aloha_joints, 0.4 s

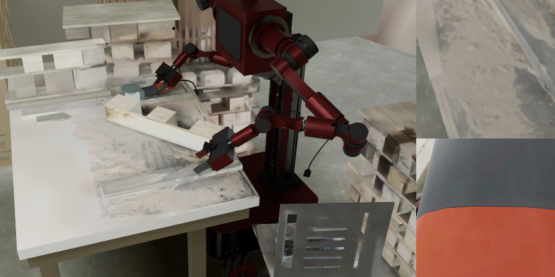R joints 71 -102 -45 -117 48 68 -61, 303 -432 23, 75 13 -65, 16 -99 -1, 59. L joints -55 -27 76 -139 -53 41 -14, 431 486 192, 65 -42 -63, -47 -88 10, 77. Camera 1002 1906 1270, -33 -78 -54, -92 39 0
[-0.955, -0.478, 1.332, -2.420, -0.917, 0.712, -0.241, 0.83, 1.240, -1.779, -0.785, -2.045, 0.835, 1.194, -1.065, 0.64]

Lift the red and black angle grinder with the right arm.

[-0.955, -0.478, 1.332, -2.420, -0.917, 0.712, -0.241, 0.81, 1.236, -1.774, -0.775, -2.094, 0.849, 1.221, -1.044, 0.20]
